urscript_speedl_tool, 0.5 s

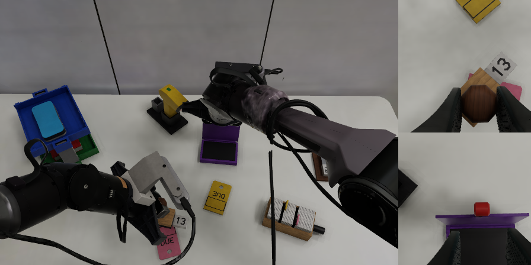R 51 558 460, 5 86 50, 100 0 -10, 32. L -75 566 247, 41 88 25, 53 -1 -85, 24. Camera 688, 0 80 59, 100 0 0

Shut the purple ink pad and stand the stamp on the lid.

speedl(in_tool([0.001, 0.001, 0.000, 0.00, 0.00, 0.00]), a=5) # right
rq_move(174) # right
speedl(in_tool([-0.008, -0.001, -0.007, 0.00, -0.01, -0.01]), a=5) # left
rq_move(255) # left
